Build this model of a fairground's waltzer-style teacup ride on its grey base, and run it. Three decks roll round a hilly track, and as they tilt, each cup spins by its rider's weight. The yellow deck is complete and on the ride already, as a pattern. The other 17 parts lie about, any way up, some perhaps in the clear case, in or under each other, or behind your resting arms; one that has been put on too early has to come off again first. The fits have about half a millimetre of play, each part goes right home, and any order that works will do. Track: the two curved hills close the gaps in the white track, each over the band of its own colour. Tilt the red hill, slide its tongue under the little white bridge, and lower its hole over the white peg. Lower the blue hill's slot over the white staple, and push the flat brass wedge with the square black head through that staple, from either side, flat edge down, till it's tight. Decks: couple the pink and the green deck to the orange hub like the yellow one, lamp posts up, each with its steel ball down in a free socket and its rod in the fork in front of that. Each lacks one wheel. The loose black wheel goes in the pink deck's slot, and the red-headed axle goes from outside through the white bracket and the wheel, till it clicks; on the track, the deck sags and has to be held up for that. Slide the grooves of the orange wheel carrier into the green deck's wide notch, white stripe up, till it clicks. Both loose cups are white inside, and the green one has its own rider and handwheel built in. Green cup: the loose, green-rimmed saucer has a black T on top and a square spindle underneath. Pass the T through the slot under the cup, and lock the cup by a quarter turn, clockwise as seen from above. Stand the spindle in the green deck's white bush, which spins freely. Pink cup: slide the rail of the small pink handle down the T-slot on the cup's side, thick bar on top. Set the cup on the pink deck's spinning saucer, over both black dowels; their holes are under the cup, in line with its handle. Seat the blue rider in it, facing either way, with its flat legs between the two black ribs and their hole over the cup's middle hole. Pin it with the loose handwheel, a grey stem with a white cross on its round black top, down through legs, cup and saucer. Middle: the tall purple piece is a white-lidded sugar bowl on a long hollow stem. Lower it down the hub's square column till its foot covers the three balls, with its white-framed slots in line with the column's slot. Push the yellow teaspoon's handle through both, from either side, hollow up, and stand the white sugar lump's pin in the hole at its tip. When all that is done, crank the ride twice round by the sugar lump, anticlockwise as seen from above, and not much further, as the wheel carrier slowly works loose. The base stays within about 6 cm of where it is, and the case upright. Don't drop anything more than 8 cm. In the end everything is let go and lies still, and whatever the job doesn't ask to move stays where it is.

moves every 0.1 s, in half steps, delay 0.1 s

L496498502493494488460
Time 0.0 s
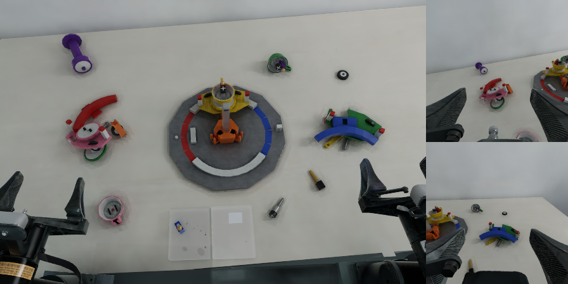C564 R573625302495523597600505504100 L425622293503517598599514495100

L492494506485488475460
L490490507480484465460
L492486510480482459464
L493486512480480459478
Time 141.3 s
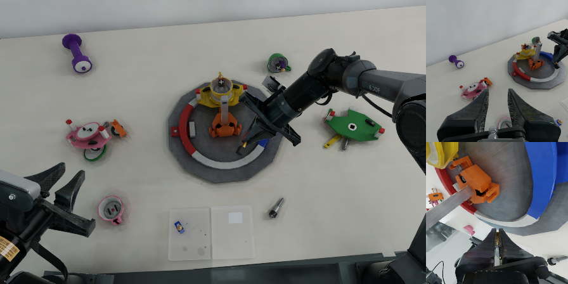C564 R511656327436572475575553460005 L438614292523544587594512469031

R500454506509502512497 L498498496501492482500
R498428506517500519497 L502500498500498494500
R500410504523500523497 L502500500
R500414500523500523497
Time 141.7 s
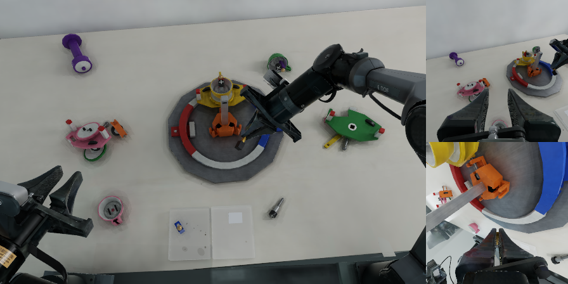C564 R510649329431570479572559463005 L438613292523540589596502474031

R504416494529498517497
R510416491535498514497
R518452491536496498497
R524488497537498482497
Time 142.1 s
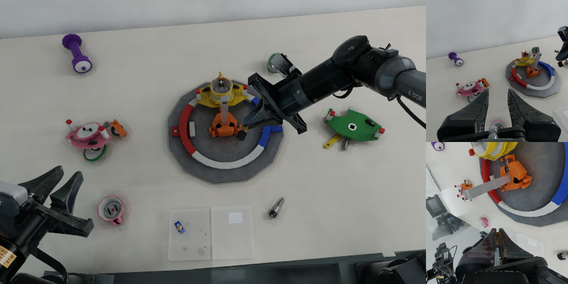C564 R511635328425566489566571474005 L438613292524540589596502474031

R530526505534500468497
R534544508532498462497
R535546514532498462497
R537542518534498462497
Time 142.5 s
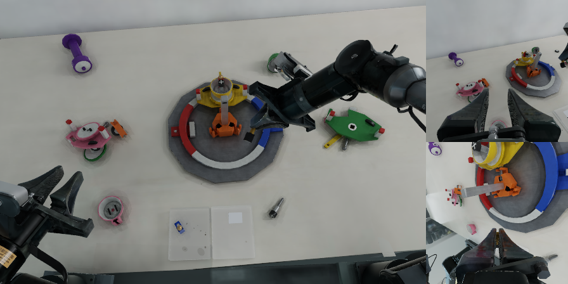C564 R515639328437577500577563487005 L438613292524540589596502473031

R535534524538496464497
R531526530540496466497
R526516533542494468497
R522508535543492472497
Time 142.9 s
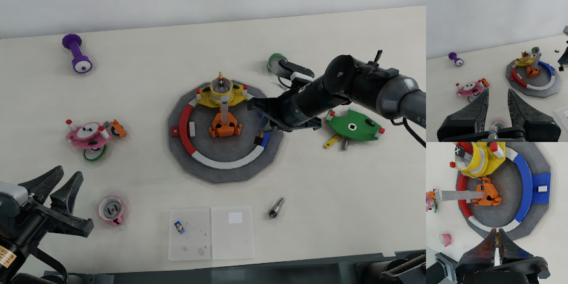C564 R520645330453587513588547500005 L438613292524540589596502473031

R514498537545490476497
R508492538547488478497
R498482538547484482497
R492476536549482484497
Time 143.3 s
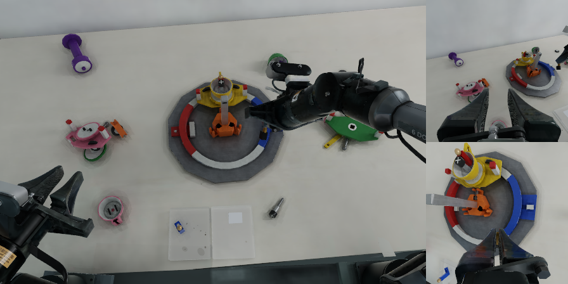C564 R522647335464589529593533514005 L438613292524540589596502473031

R482468531549480488497
R475464529548478492497
R465458522546476496497
R459454518546472498497
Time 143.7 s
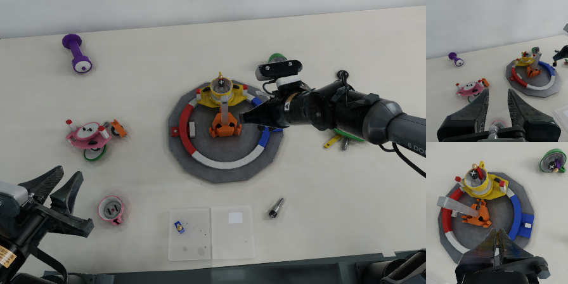C564 R519644339466583545593521531005 L438613292524540589596502473031

R450450508546470502497
R444448501544468504497
R442448493540468506497
R445450487536470508497
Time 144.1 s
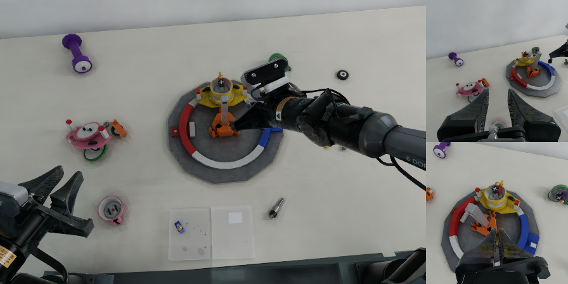C564 R512639340458572556586512549005 L438613292524540589596502473031

R453456488530474507497
R461464486524478507497
R467468486520480505497
R473472487518482505497
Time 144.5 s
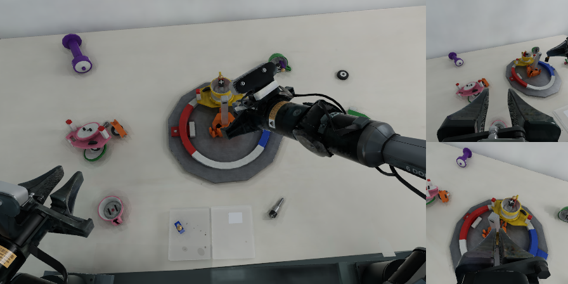C564 R505635338449564558579507561005 L438613292524540589596502473031

R477474489516484505497
R479474489514486507497
R479474489512488507497
R479474489512488507497
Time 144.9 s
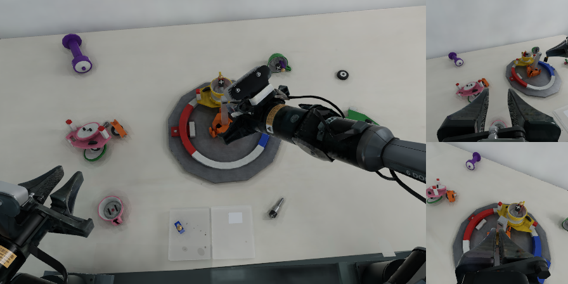C564 R502633336445560558575504567005 L438613292524540589596502473031

R479476489512488507497
R484478491510492504497
R488482493508494504497
R492482496506496504497
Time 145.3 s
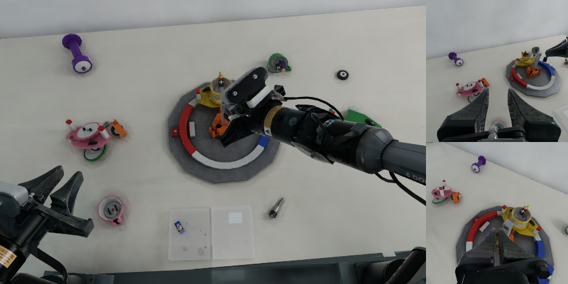C564 R500632335442558557572502569005 L438613292524540589596502474031

R494484498506496504497
R494484498506496504497
R494484498506496504497
R496486498504498504497
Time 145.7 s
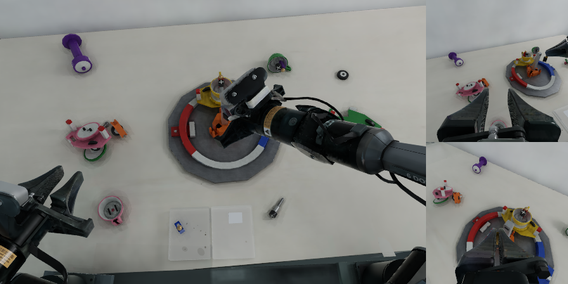C564 R500631335442557558571502570005 L438613292524540589596502474031

R496492498
hold
hold
hold
